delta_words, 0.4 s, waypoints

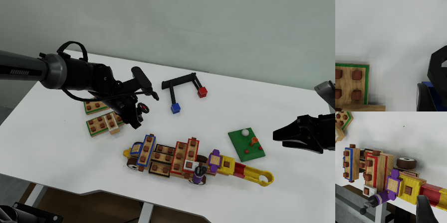R 262 418 219, -59 77 27, 78 62 -7, 34. L -91 503 338, 28 94 18, 51 1 -86, 27. Camera 643, 0 82 57, 100 0 0

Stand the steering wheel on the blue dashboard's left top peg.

R right 0 open 1 L right 19 up 8 near 82 cw 31 tipright 1 close 27
